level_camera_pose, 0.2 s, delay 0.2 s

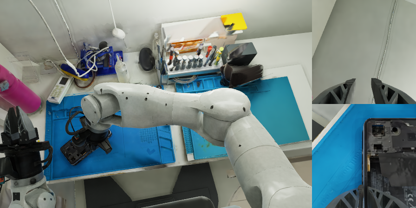R -218 804 157, -33 89 -31, -67 1 74, 4. L -346 544 192, -10 -46 88, 97 -25 -2, 17. Camera 834, 0 93 37, 100 0 0
R445701289467589469433501574004 L414636298490454588597475498017

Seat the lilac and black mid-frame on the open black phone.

R446703289467589469433501574000 L414636298490454588597475498018
